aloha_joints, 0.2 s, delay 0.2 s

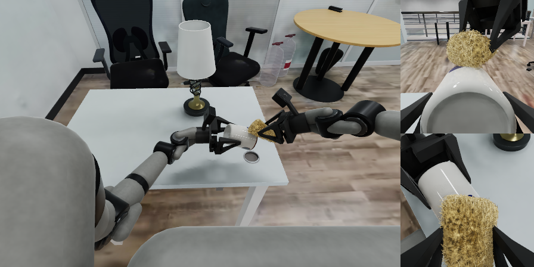R joints -39 68 -55 -110 51 14 -24, 508 -145 179, 40 67 -62, 82 -56 -8, 48. L joints -12 15 -25 -71 21 -19 -71, 522 -60 141, 1 -100 1, -100 -1 0, 72. Torso joints 667. Base. Camera 63 59 625, 69 0 -72, 0 -100 0
[-0.214, 0.254, -0.443, -1.236, 0.360, -0.333, -1.236, 0.80, -0.673, 1.188, -0.964, -1.918, 0.888, 0.237, -0.420, 0.53, 0.667, 0.000, 0.000, 0.000]

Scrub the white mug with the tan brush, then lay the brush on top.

[-0.275, 0.408, -0.537, -1.421, 0.322, -0.175, -1.111, 0.35, -0.665, 1.251, -0.994, -1.903, 0.803, 0.238, -0.433, 0.05, 0.667, 0.000, 0.000, 0.000]
